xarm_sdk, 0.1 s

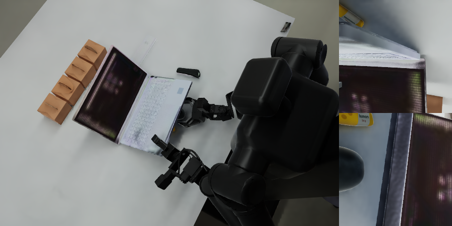R 295 -20 27, 86 32 -41, 35 -94 1, 93. L 294 159 132, 79 -28 -54, 58 8 81, 63. Camera 135 360 1325, 14 -26 -95, -87 -48 0
right.set_servo_cartesian([295.4, -20.0, 26.6, 179.1, -66.0, 21.4])
right.set_gripper_position(744)
left.set_servo_cartesian([293.8, 159.1, 132.0, 123.9, 12.8, 79.3])
left.set_gripper_position(504)

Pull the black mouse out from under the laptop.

right.set_servo_cartesian([302.2, -17.5, 23.6, 179.2, -65.9, 21.4])
right.set_gripper_position(747)
left.set_servo_cartesian([294.0, 159.0, 132.0, 123.8, 12.9, 79.3])
left.set_gripper_position(496)
